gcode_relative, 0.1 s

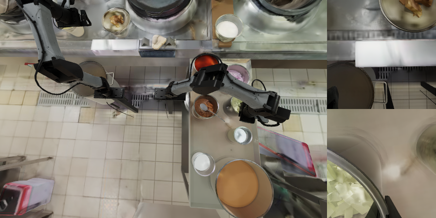R -141 -609 125, -1 -9 -100, -98 21 -1, 5. L 272 256 317, 45 0 -89, 2 -100 2, 98. Camera -263 -228 870, 19 7 -98, 4 -100 -6

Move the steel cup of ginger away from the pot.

T1 G91 G1 X0.0 Y0.0 Z0.0 A0.0 B0.0 C0.0 S0.0
